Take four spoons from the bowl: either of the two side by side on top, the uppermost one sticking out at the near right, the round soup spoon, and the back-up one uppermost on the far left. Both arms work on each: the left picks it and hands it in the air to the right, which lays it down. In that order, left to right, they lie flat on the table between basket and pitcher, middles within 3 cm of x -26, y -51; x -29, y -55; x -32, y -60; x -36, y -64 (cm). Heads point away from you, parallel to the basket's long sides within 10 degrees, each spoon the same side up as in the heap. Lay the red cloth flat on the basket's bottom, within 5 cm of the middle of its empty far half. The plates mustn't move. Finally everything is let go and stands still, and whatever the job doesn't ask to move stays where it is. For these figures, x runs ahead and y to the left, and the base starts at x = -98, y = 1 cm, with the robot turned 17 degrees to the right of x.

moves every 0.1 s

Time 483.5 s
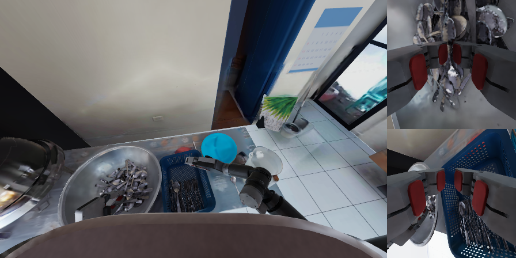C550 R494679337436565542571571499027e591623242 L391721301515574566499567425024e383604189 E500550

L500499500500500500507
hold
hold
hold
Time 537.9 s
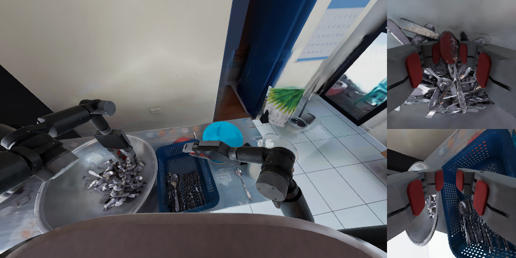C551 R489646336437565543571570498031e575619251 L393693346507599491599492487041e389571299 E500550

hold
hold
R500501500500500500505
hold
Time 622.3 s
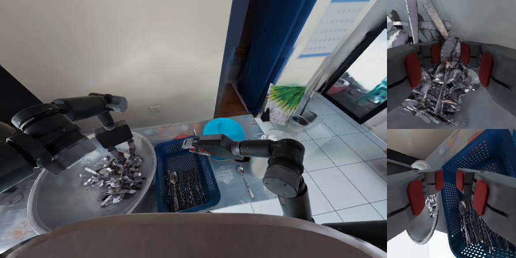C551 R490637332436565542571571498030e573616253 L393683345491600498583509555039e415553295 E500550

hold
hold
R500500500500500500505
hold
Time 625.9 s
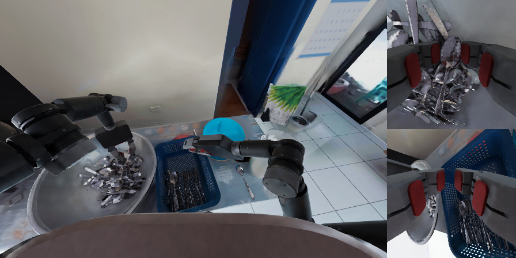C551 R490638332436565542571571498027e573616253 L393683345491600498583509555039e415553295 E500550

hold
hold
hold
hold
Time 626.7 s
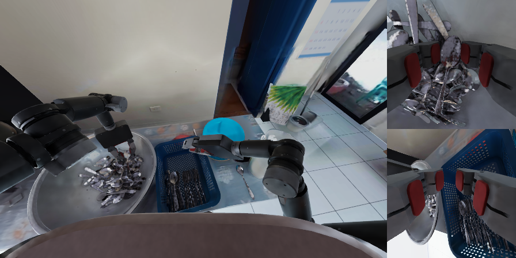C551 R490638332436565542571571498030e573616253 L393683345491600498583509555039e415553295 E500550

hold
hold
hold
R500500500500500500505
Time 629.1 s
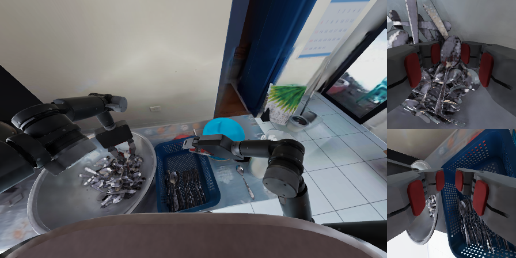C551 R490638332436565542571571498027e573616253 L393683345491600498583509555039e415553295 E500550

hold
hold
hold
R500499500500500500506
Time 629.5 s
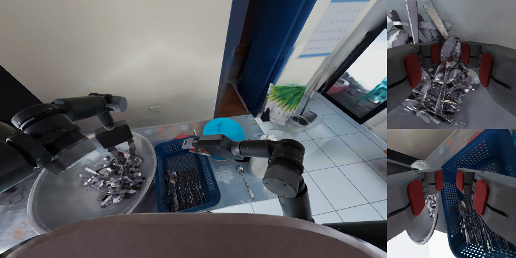C551 R490638332436565542571571498031e573616253 L393683345491600498583509555039e415553295 E500550

hold
hold
hold
hold
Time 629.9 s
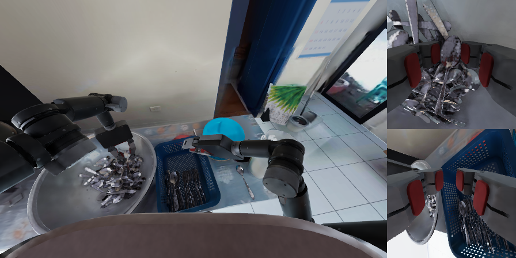C551 R490638332436565542571571498031e573616253 L393683345491600498583509555039e415553295 E500550

hold
hold
hold
hold
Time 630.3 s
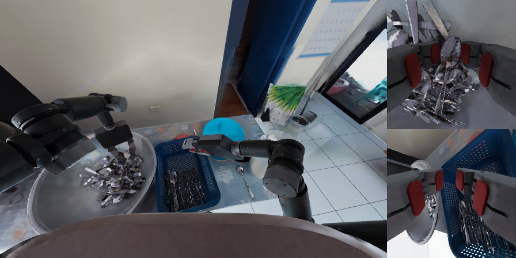C551 R490638332436565542571571498030e573616253 L393683345491600498583509555039e415553295 E500550

hold
R500500500500500500505
hold
hold
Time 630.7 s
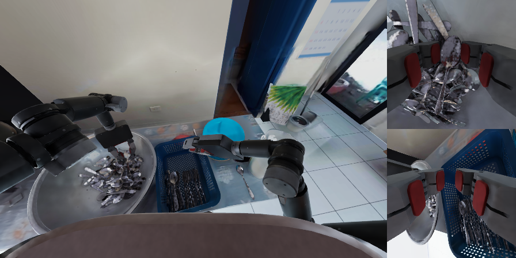C551 R490638332436565542571571498025e573616253 L393683345491600498583509555039e415553295 E500550

hold
R500500500500500500505
hold
hold
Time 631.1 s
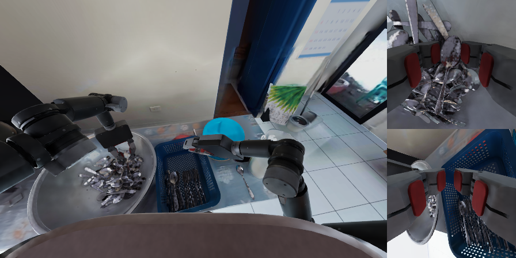C551 R490638332436565542571571498023e573616253 L393683345491600498583509555039e415553295 E500550

R501499500500500500505
hold
hold
hold
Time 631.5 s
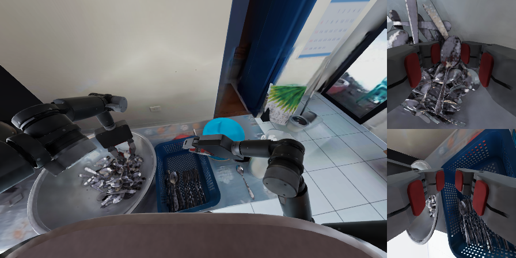C551 R490638332436565542571571498029e573616253 L393683345491600498583509555039e416553295 E500550

R501495499498500502510 L500493500
R501491496497499504505 L500487500
R501491497498499504500 L502486501
R501493498498499503500e515500510 L503486501
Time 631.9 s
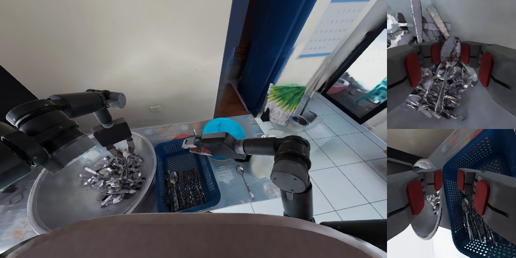C551 R490635330433563538567574497036e574616254 L394679345491600498583509555039e417550295 E500550

R501494499498500503500e518500512 L504486501
R503496500 L503488501
R501496499499499502500 L504488501
R501496498498499502505 L504487501
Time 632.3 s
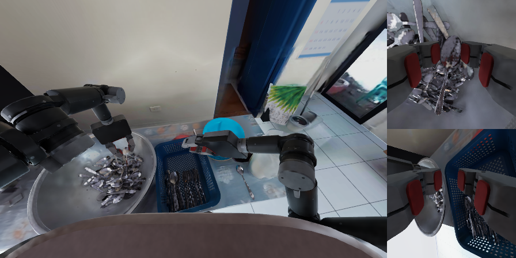C551 R491633330430562536565576496036e578616257 L395674345491600498583508555039e418547294 E500550

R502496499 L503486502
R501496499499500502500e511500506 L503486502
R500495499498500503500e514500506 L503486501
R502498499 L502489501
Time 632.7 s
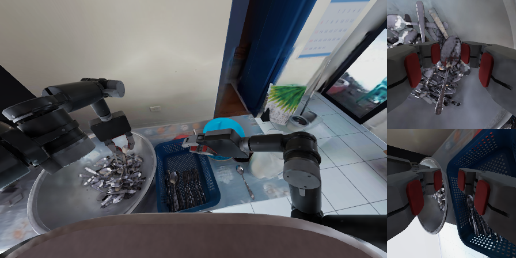C551 R491632329429561535563577494037e581616258 L397669346491600498583508555039e421546293 E500550

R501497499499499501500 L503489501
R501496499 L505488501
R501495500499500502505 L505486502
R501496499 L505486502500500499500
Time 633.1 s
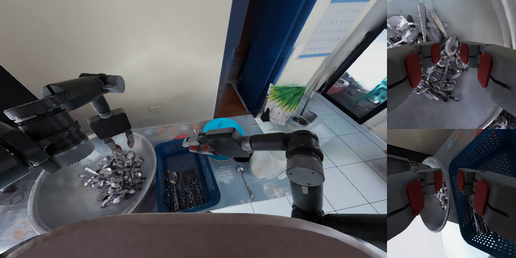C551 R491630329427559534561579493032e582615259 L399664346491600498583508555039e423545293 E500550

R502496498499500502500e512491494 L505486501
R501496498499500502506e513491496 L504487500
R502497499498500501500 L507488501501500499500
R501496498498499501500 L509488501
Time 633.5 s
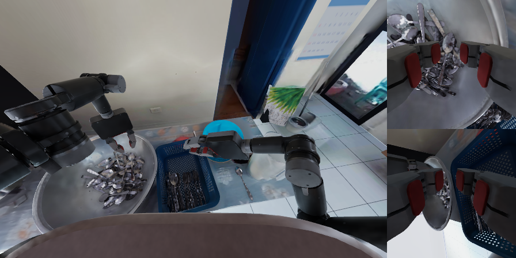C551 R494635331426558533559580492033e588618257 L405665350493600499584507554039e426546296 E500550

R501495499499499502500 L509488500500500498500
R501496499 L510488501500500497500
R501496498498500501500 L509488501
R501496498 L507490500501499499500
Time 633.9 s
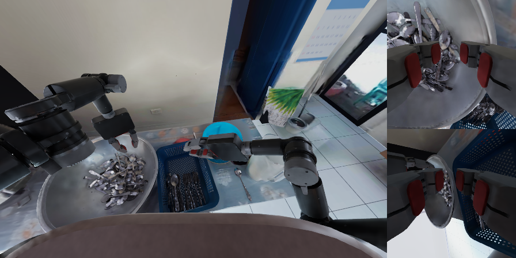C551 R490637332424557531557582491030e586619258 L403665351495600499584504555039e423545297 E500550

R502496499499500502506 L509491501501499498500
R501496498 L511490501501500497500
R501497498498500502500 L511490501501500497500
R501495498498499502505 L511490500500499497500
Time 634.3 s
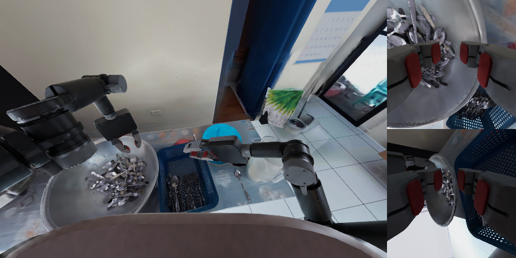C551 R490640329422555530555583490036e588619253 L408665350500600500584500555039e424544295 E500550

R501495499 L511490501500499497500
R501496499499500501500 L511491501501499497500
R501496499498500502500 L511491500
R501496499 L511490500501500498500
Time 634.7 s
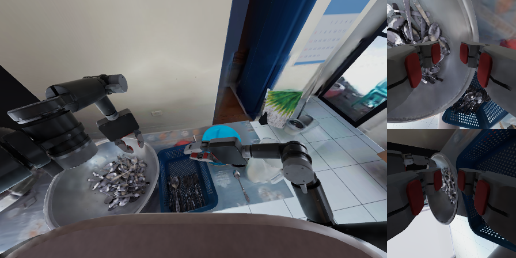C551 R490645330421554529553584489036e589622253 L412668351503600501583497556039e424546295 E500550

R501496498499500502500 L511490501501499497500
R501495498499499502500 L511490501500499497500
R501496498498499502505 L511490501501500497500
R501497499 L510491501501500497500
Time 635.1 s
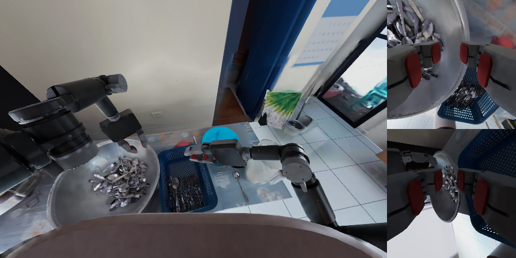C550 R495645329419552526551585488032e597620251 L422666351508600503582492557039e431544294 E500550

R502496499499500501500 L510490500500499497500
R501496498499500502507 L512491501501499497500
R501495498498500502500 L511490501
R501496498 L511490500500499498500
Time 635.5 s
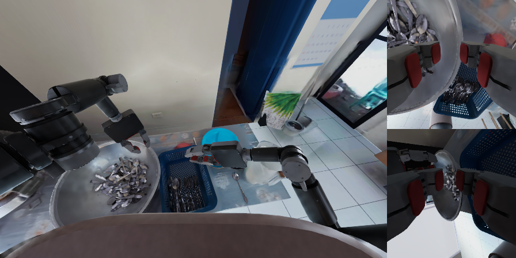C550 R495649328418551526549586486033e597622249 L426667351512599504581488558039e431545294 E500550

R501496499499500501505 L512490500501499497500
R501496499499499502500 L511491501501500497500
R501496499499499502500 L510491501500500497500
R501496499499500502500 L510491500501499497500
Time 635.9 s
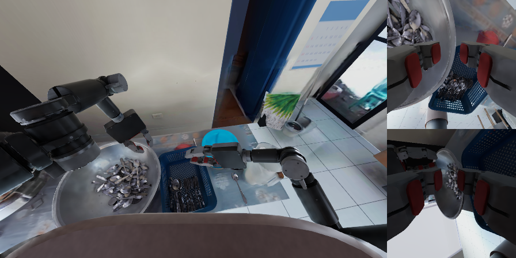C550 R495650330416548524546587486036e599621251 L431667354516599505580484559039e432544296 E500550

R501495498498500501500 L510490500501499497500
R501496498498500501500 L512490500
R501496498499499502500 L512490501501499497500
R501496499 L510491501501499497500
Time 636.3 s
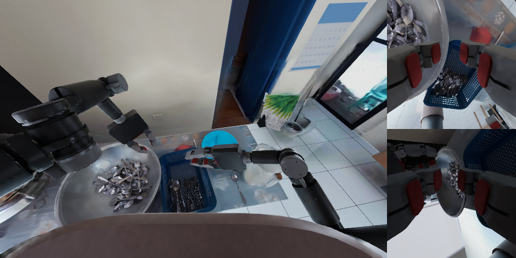C551 R496655328415547522544588484037e601624250 L437669353520598506578480559039e434546294 E500550

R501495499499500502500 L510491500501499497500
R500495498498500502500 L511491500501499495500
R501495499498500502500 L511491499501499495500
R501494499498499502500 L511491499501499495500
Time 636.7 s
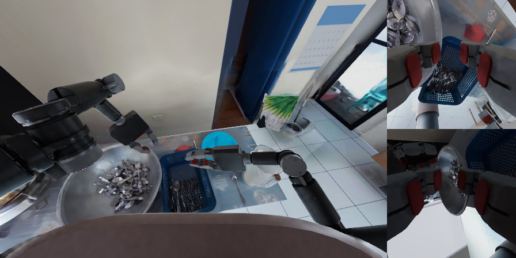C550 R495657329413545520542589482035e600624251 L439670355526596509576474560039e433547295 E500550

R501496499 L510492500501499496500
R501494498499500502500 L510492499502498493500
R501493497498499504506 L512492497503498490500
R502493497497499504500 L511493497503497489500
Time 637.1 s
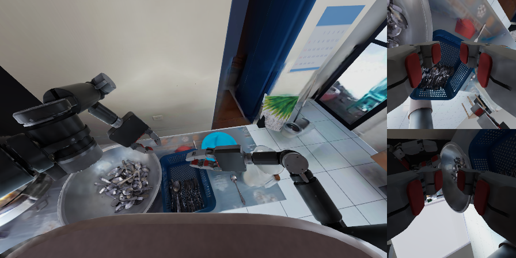C551 R492652324411542519538590480032e599620248 L442664351538592513571463560039e430543292 E500550

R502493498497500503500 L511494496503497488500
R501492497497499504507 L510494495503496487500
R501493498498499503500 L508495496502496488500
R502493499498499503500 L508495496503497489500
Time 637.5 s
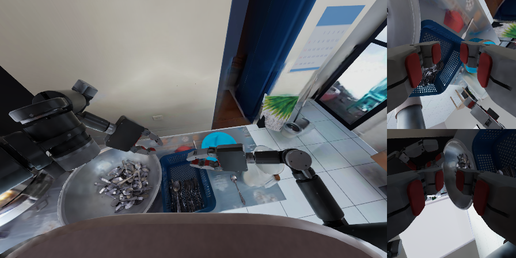C551 R493649323409538516534591477033e600620249 L446661349553583519560448561039e425544294 E500550

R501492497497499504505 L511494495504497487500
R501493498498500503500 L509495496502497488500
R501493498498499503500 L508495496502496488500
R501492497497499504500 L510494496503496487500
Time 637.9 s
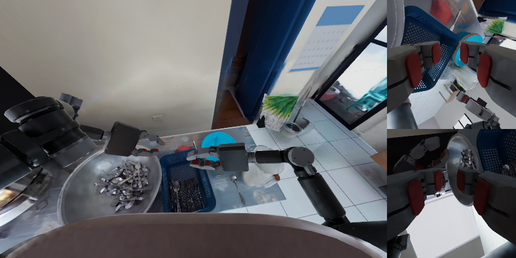C551 R493647322407534514530592474033e601619250 L450659347565573524549437560039e419546297 E500550

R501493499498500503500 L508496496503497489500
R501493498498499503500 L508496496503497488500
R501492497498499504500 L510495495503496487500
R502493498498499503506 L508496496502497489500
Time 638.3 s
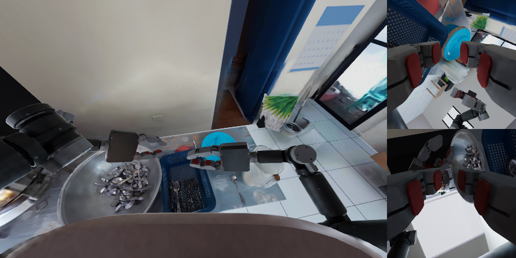C551 R493643321405529511524593471036e602619250 L455657345576557531532425558039e410554299 E500550

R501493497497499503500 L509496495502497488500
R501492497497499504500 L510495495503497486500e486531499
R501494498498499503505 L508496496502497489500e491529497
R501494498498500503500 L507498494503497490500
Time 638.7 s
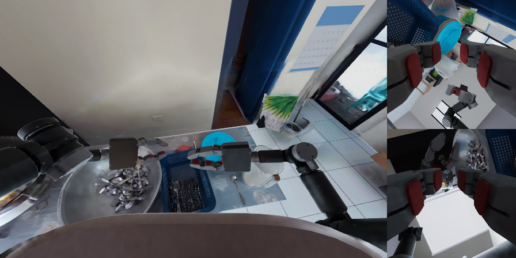C551 R493640320403524509520593468034e603618251 L459655343584541536516419556039e404565298 E500550

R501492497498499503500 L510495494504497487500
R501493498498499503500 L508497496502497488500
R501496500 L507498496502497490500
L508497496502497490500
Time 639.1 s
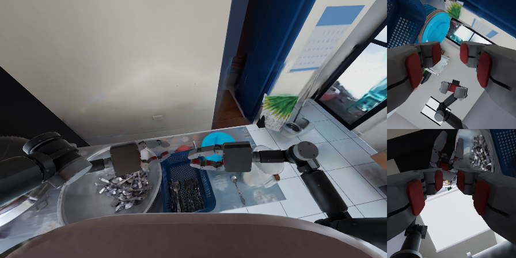C551 R494639319403521508517592466032e603618252 L463654341588524541499415552039e398576295 E500550

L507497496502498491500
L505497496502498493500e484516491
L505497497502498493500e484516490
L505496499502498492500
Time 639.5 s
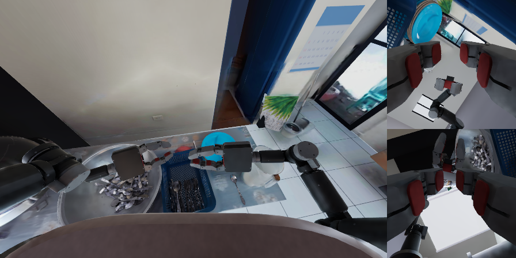C551 R494639319403521508517592466030e603618252 L466652340589513543489414550039e393583292 E500550

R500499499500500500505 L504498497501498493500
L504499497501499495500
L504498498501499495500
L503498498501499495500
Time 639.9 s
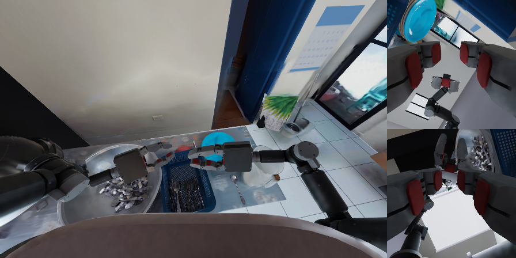C551 R494638319403521508517593466036e603618252 L468651339589503545479414547039e390591287 E500550

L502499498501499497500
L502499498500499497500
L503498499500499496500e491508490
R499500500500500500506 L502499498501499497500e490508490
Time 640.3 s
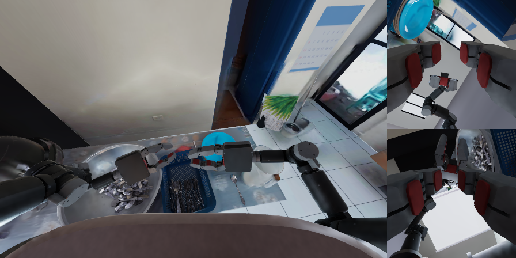C551 R494638319403521508517593466036e603618252 L469651338588499547474415546039e388595284 E500550

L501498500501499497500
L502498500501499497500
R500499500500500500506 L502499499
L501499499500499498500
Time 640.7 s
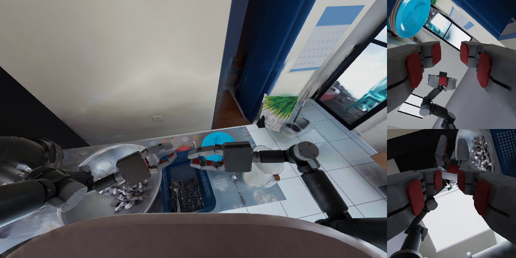C551 R494638319403521508517593466033e603618252 L470650338588495547471415545039e386599281 E500550

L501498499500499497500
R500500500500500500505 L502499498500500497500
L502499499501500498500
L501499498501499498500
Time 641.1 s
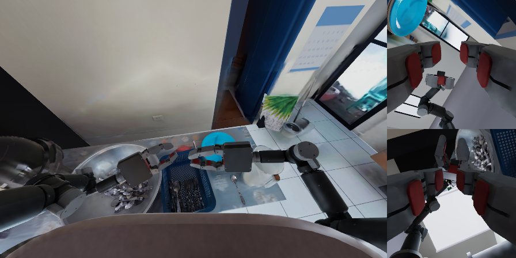C551 R494638319403521508517592466033e603618251 L471650338587491548467416544039e385602277 E500550

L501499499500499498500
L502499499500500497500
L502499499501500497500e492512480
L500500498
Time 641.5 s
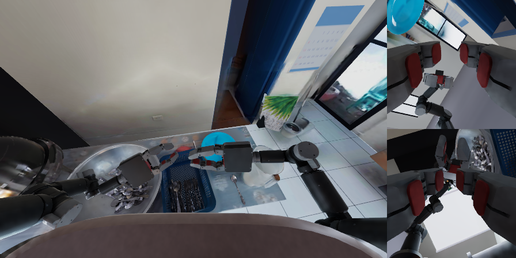C551 R494638319403521508517592466030e603618251 L472650337587488548464417543039e382607271 E500550

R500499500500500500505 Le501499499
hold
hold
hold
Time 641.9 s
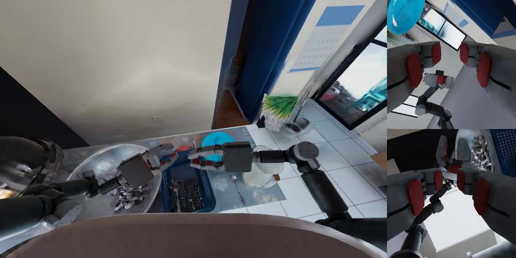C551 R494638319403521508517592466035e603618251 L472650337587488548464417543039e382607270 E500550

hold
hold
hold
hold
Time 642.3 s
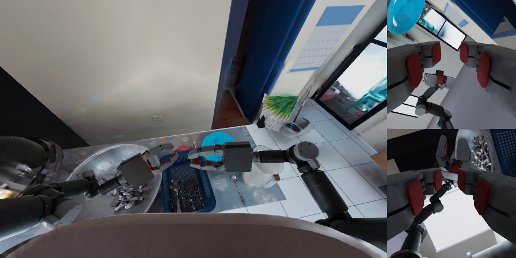C551 R494638319403521508517592466036e603618251 L472650337587488548464417543039e382607270 E500550

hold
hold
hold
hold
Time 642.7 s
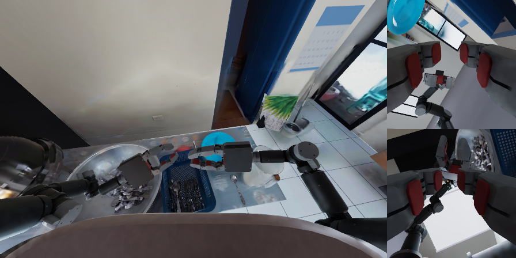C551 R494638319403521508517592466032e603618251 L472650337587488548464417543039e382607270 E500550

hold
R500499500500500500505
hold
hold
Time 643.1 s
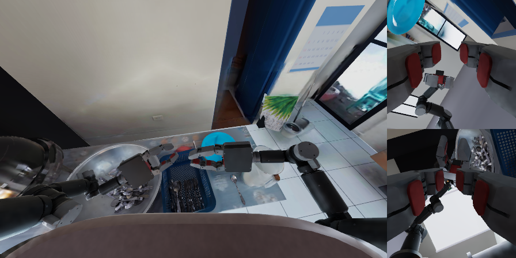C551 R494638319403521508517593466032e603618251 L472650337587488548464417543039e382607270 E500550

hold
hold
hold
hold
